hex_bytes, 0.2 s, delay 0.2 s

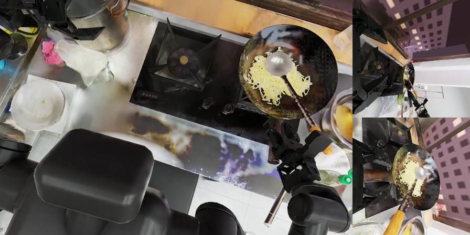R 363 826 134, 9 65 76, 93 23 -30, 56. L -201 627 430, 94 29 20, 17 12 -98, 94. Camera 1114, 0 98 18, 100 0 0

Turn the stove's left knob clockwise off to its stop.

7EF8078027FA7ED8034D480080080080080080001D
